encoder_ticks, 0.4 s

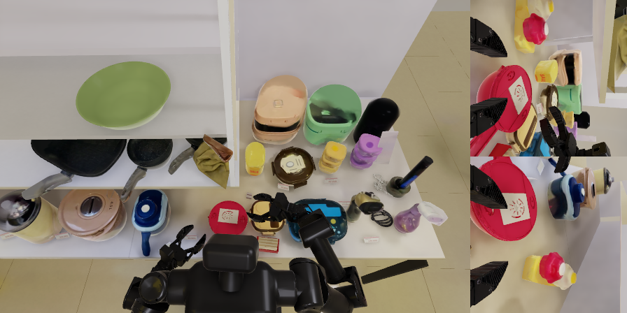R joints 5 -38 -1 -141 -23 49 49, 377 -74 147, 34 84 -42, 93 -37 1, 79. L joints 73 21 18 -154 17 -2 -23, 254 160 145, 80 -56 -22, -57 -82 0, 63. Camera -126 -30 1321, 55 2 -83, 2 -100 -2
2101,1620,2040,440,1784,2602,2603,79,2876,2282,2253,300,2243,2030,1787,63

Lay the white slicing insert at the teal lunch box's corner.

2018,1608,2151,474,1799,2589,2636,77,2890,2309,2198,322,2199,1989,1808,59
